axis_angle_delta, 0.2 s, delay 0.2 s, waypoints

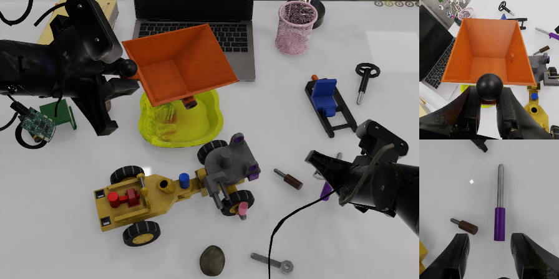R 353 -256 81, 50 10 -86, -44 -83 -35, 42. L 402 76 297, 52 -56 -65, -85 -42 -32, 14. Camera 6 -37 726, 56 -1 -83, -1 -100 0

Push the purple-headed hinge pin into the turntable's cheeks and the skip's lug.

right position: -1.2 -0.1 -1.9; rotation: 0.19 0.96 -0.19 5.0; gripper: 4.1
left position: -2.5 -4.7 -4.0; rotation: -0.55 0.50 -0.67 9.5; gripper: 0.0
